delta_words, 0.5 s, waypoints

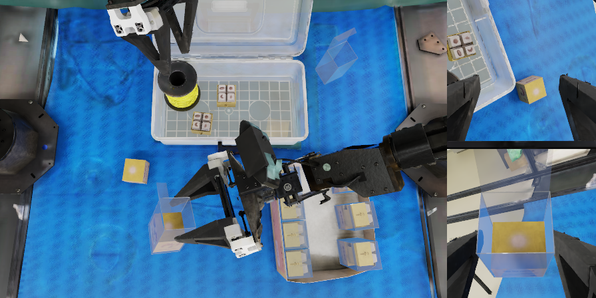R -58 465 -7, -95 11 -30, -24 40 88, 50. L -70 412 229, 22 78 -59, -32 -51 -80, 57. Camera 678, 0 98 20, 100 0 0

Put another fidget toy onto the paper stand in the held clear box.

R left 14 up 11 near 65 tipaway 19 cw 9 tipleft 17 close 11 L right 45 down 77 away 17 tipaway 24 cw 34 tipright 2 close 1
